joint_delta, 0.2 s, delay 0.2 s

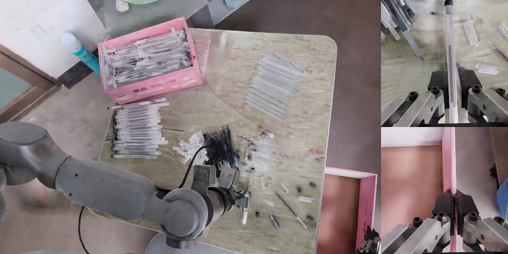R joints 61 -56 -149 87 41 13 1, 137 -443 -83, 65 -10 -75, -15 -99 0, 6. L joints 16 -72 80 -109 -116 -13 -61, 201 -124 21, 16 -33 -93, -14 -94 31, 9. Camera 160 -185 863, 25 26 -93, 7 -97 -25

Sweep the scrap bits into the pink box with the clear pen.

R500500500500500500500494 L511499492505508508497491
